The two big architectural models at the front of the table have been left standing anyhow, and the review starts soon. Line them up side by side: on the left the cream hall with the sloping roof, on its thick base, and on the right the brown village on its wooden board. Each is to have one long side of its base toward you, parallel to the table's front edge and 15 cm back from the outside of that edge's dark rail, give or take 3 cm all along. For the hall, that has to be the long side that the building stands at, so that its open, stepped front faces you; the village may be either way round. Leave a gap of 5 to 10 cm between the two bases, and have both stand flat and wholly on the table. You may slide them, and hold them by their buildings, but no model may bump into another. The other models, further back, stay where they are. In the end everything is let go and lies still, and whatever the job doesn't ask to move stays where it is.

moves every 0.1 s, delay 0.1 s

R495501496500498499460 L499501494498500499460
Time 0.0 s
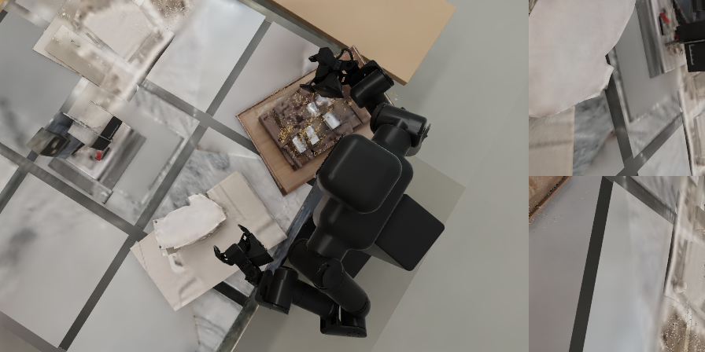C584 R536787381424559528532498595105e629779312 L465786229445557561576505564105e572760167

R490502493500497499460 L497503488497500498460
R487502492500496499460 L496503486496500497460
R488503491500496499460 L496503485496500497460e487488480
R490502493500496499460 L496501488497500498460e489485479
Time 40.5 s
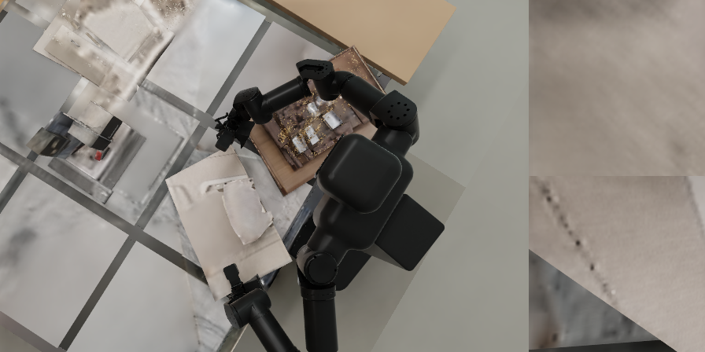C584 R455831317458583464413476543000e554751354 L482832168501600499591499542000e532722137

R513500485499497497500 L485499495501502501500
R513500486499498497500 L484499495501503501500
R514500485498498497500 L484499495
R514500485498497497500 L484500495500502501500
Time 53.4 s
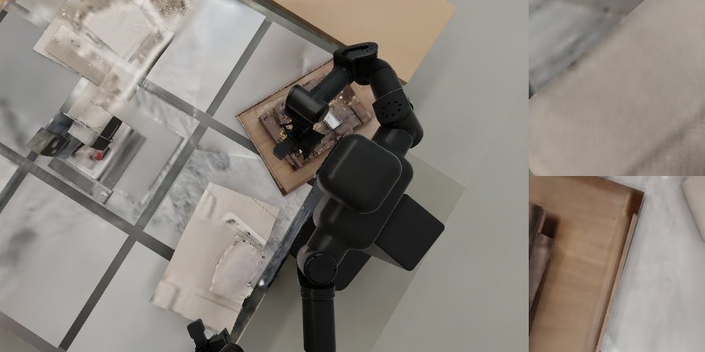C584 R529814308485596476428506569000e588751370 L455817125499600500590500544000e529719137

R507501517502505498500e509485510 L516500499499497500500e516502499
R508500517502505498500e508482512 L517501499499497499500
R506500519503505499500 L515501501500497500500
R506500519503505499500 L515501500
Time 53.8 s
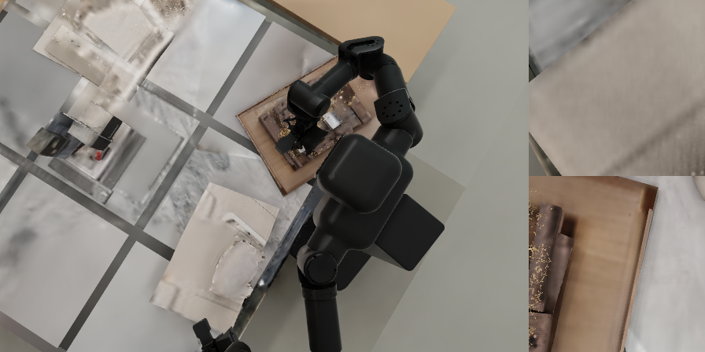C584 R532814312487597477432508573000e591747373 L461817126499600500588500547000e535719137

R507500517502505498500 L516501499500497499500
R507500517502505499500e509480510 L516501499499497499500
R504501514502503499500e504478510 L511500498
R504500516503502499500 L510500498499498500500
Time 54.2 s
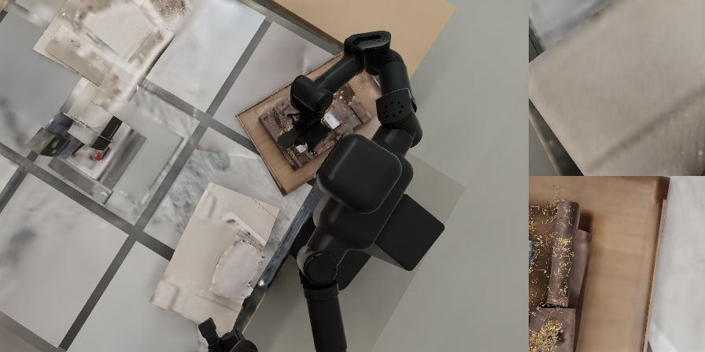C584 R536814317488597479436508576000e595743375 L467817127500600501586500550000e539719137

R505499516502504499500 L511500498
R507500517502505499500 L514501498500497499500
R507500517502505499500e510484506 L513501499499497499500
R508499516502504499500e509482507 L514501499499497500500
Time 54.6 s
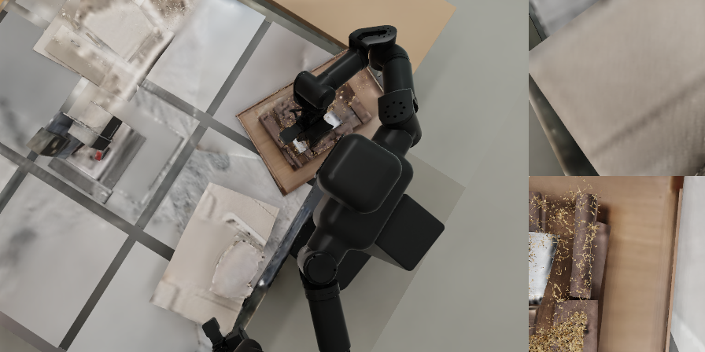C584 R539814321489598481440509579000e598739377 L470817127500600501585500552000e543718137

R508499518503504499500 L514501500
R508499517503504499500 L515501499499497499500
R508500517503504499500 L514501499499497499500
R504500512502503499500 L510501499
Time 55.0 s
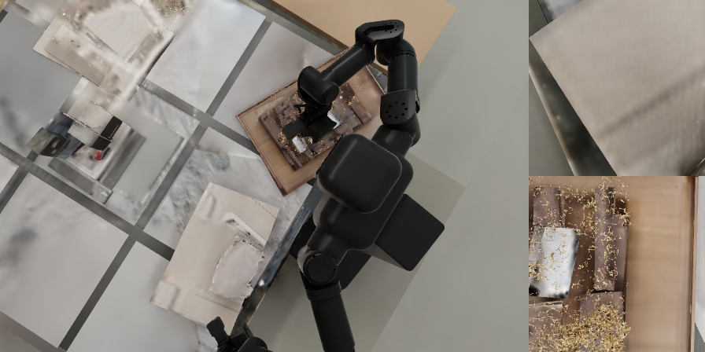C584 R543814326490598483444508582000e602734379 L475817128500600501584500555000e546718138

R504500511502503499500 L507501498
R506500514502504499500e508487503 L506501498499498500500
R508500518502505499500e511484503 L508501497
R508499518503505499500 L508501498
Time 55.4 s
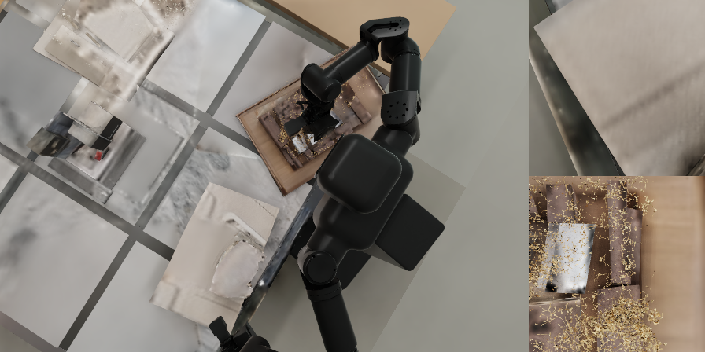C584 R546814329492598484448509585000e605731379 L477817129500600500583500556000e548718138

R508499517503504499500 L508501498
R508499516502504499500 L508501498500498499500
R508499517502505499500 L508501498
R508499517503505499500 L507501498
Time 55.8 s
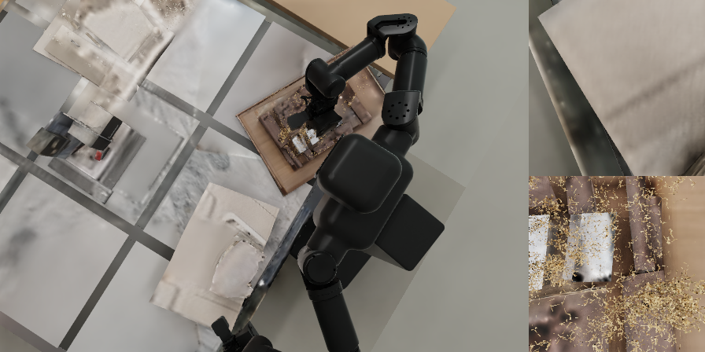C584 R549814334493599487453508588000e609728380 L479817129500600501582500557000e550718138

R504500511502503500500 L505500497
R504500511502502500500 L504500497
R507500514502503499500 L503500497
R509500516502505499500 L503500497
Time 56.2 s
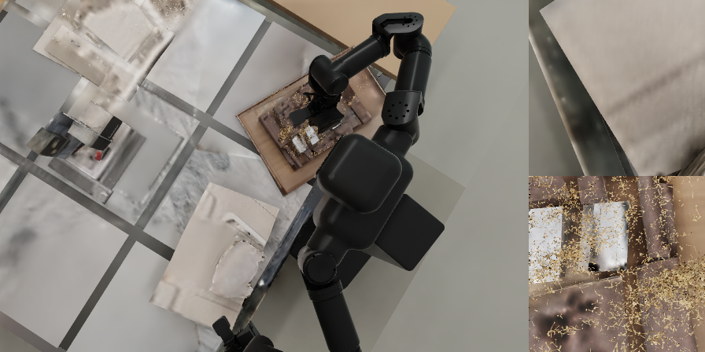C584 R552814337493599489456507590000e612726380 L480817130500600501582499557000e551717138

R509500517502505499500 L503500496
R509499516503504499500 L503500496
R509499516503504499500 L502500497
R510499516502505499500 L501500498
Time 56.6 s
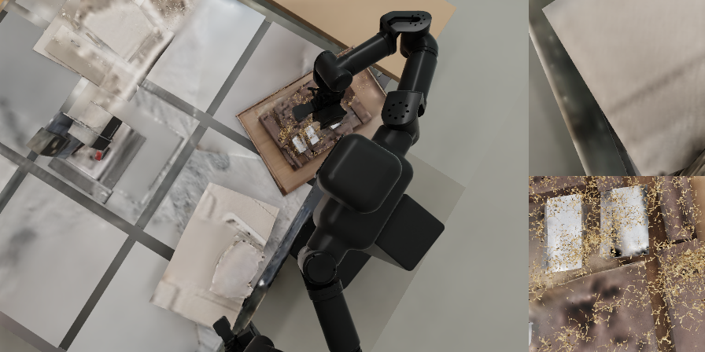C584 R556814342495599491461506592000e617723379 L481817129500600501582499558000e551717138

R509500516502505499500
R505500512502503499500
R505500512502503499500
R508500515503504499500
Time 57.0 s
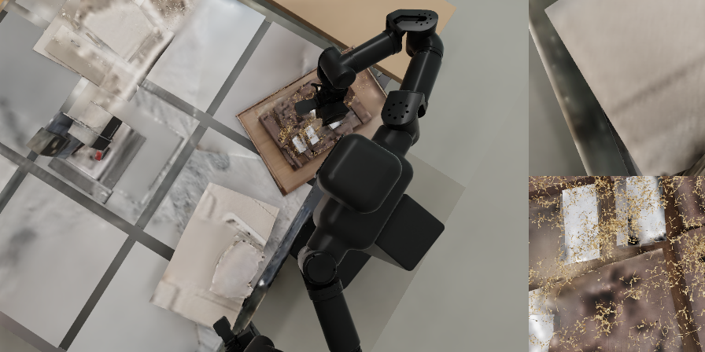C584 R559814346496600492466506594000e620721378 L481817129500600501582499558000e551717138

R509500517503505499500
R509500516502504499500
R509500516502504499500
R508500515503504499500
